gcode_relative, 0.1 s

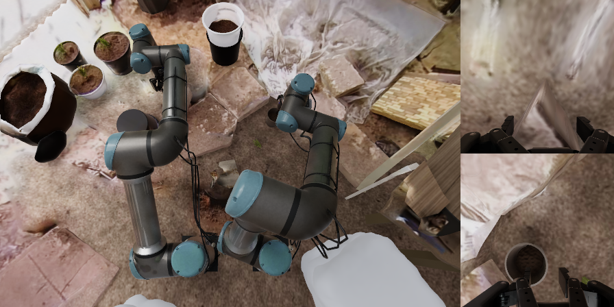R 574 -210 69, 5 11 -99, -100 6 -4, 43. L 757 281 28, -22 -22 -95, 71 -70 0, 88. Camera 80 -3 1160, 29 1 -96, -1 -100 -1

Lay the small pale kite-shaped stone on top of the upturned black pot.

T1 G91 G1 X0.0 Y0.0 Z0.0 A0.0 B0.0 C0.0 S43.6
T2 G91 G1 X-0.2 Y0.0 Z-1.8
